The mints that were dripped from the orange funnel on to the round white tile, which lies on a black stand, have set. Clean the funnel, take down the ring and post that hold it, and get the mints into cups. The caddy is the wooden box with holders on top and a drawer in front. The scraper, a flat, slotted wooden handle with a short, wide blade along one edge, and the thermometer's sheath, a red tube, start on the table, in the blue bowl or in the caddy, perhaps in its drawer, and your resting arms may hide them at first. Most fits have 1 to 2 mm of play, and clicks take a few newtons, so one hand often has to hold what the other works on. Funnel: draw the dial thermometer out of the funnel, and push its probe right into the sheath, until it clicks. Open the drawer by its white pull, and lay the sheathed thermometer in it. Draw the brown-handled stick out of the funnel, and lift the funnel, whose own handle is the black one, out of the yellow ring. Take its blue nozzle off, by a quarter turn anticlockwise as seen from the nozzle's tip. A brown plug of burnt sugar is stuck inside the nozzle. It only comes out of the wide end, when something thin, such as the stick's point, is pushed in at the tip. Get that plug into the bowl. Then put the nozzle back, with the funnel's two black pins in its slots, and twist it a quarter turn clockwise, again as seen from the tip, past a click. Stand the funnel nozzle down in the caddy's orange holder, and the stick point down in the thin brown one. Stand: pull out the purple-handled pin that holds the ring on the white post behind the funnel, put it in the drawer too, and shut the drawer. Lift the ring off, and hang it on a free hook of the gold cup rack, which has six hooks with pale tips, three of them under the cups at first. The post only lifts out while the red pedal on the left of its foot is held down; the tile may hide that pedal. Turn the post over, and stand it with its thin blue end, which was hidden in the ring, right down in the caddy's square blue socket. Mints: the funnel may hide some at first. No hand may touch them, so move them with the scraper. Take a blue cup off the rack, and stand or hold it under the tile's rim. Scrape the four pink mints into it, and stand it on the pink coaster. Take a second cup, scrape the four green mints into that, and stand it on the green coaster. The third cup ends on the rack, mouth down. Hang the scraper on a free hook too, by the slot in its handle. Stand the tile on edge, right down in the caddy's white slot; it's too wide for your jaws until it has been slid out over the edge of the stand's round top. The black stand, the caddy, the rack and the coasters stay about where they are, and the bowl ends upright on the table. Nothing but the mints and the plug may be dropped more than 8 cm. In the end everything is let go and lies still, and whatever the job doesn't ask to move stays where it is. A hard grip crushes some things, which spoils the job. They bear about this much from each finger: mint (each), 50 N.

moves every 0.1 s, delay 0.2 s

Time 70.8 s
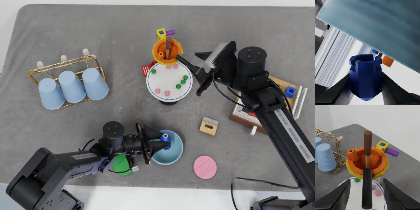C569 R518668349429538559563498577041 L504720304595528515473548584034

R489498509495501494500
R494501506496501496500
R495501505497501496500
R494500506497501497500
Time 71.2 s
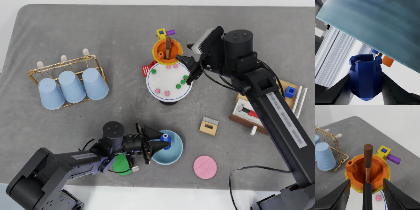C569 R513666353432547557563499577041 L504720304595528515473548584034

R494499506498500497500
R494500505498500497500
R494500505498501497500
R494499505498501497500
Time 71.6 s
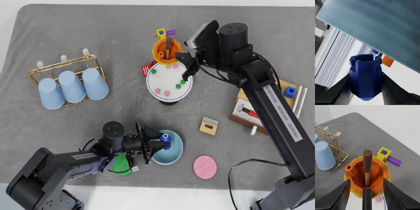C569 R511665355434551555563499577041 L504720304595528515473548584034

R496501505498501497500
R498502503
R499503502
R499502501
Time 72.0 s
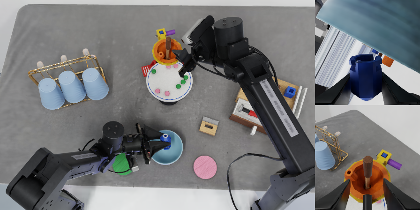C569 R510664356436554554564498577041 L504720304595528515473548584034

R498502502
R498502502
R499501501
hold
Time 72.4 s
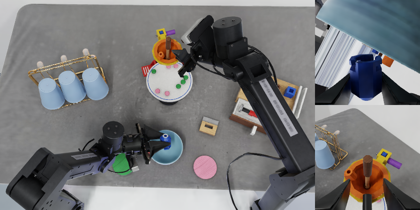C569 R510664356436554554564498577041 L504720304595528515473548584034

hold
R495506505
R489511510
R485515514
R484514515
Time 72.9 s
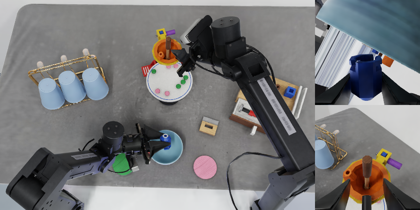C569 R509666358437555554564498577041 L504720304595528515473548584034

R485509514
R488506512
R493502506
R498500503
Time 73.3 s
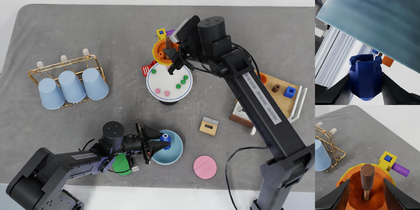C569 R503671362437556554563498577041 L504720304595528515473548584034

R499498502501501502460
R500498501501501501460
R500499500500500501474
R500498500500500501487
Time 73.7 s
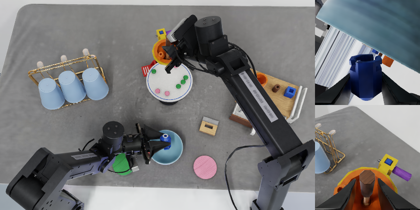C569 R502672364436555554564498577020 L504720304595528515473548584034

R500498500500500501487
R500498500500500501487
R501488499
R502477498502500502490
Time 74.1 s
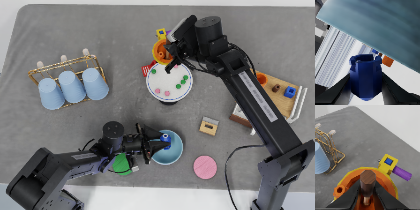C569 R502672364436555554564498577013 L504720304595528515473548584034

R505468495505500505490
R508466493506500508490
R510461492509499512490
R511461491511499513490
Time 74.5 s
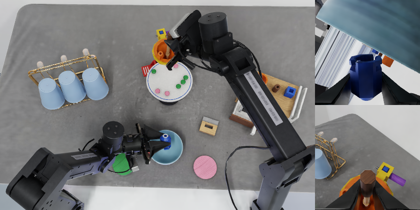C569 R503663362434550557564497577013 L504720304595528515473548584034

R508469493509500511490
R506475495507500509490
R503487498504500505490
R501496500
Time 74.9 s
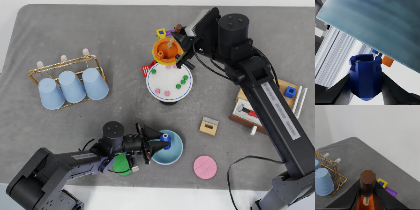C569 R507650359428532562565497576013 L504720304595528515473548584034

hold
hold
hold
hold
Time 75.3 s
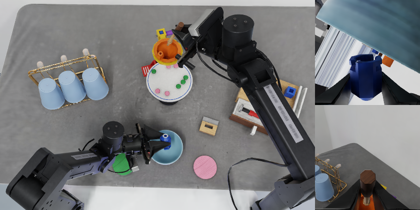C569 R507648359428529563565497576013 L504720304595528515473548584034

R502503487496499499490
R504506475491498498490
R503512467487498497490
R500520465485497497490
R499522472486498497490
R496525476486498496490
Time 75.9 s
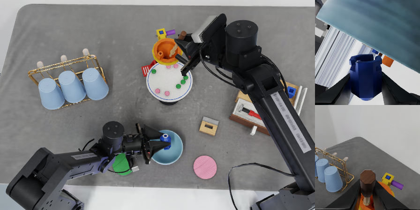C569 R509650350427536558564504577013 L504720304595528515473548584034

R494529476485498496490
R495527480487499496490
R495525486489499496490
R494523489491500497490
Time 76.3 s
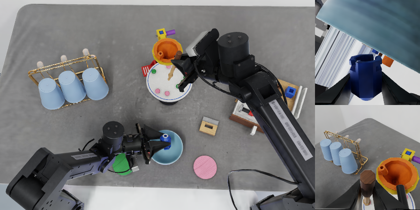C569 R506659341427549548561515577013 L504720304595528515473548584034

R493527490490500496490
R492529490490500496490
R492532487488499495490
R492536484486499494490
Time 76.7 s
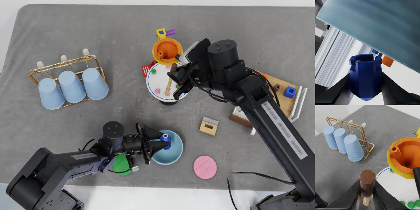C569 R503667336428556541561522576013 L504720304595528515473548584034

R493533485487499495490
R496528484488500495490
R497523484490500495490
R498520485491500495490
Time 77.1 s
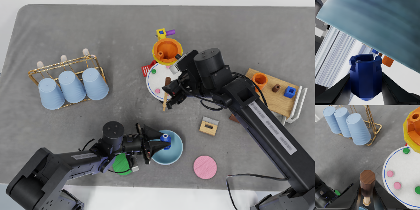C569 R500679331431566530561531573013 L504720304595528515473548584034

R499518488493500496490
R500515490494500497490
R501512492495500497490
R501509493496500497490
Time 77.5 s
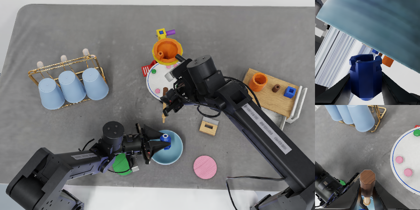C569 R499685326434571523562535570013 L504720304595528515473548584034

R501508493496500497490
R502509493496500497490
R502509493496500497490
R501509493496499497490
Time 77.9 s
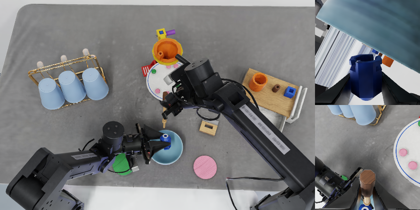C569 R499687323435573520563537568013 L504720304595528515473548584034

R501507495497500498490
R501505497
R501503499
R501502499
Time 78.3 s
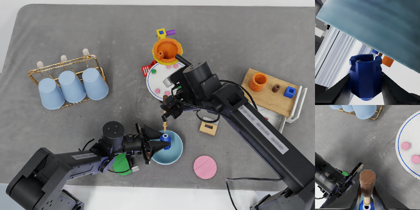C569 R499689322436575518564538567013 L504720304595528515473548584034

hold
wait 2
R501506497
R500510495498499499490
R500505498
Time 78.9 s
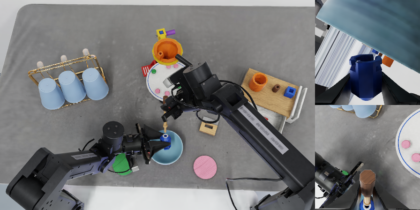C569 R499690321437576517564539566013 L504720304595528515473548584034

R499499500
R499502498
R499505497
R499506495
